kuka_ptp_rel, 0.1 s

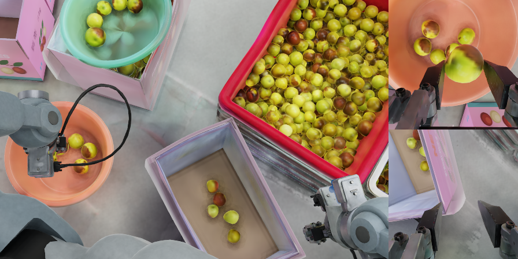R joints 63 41 -128 132 121 -34 21, 254 -186 324, -3 13 -99, 64 -76 -13, 43. L joints 107 20 -13 -120 35 -2 39, 174 444 214, -6 15 -99, -49 86 16, 41. Camera 105 27 1444, 21 10 -97, 42 -91 0

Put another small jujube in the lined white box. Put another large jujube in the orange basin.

R: GRIP(44.2)
L: PTP_REL {A1 4.75, A2 -2.25, A3 -4.12, A4 1.11, A5 1.86, A6 0.06, A7 0.79}
L: GRIP(34.4)
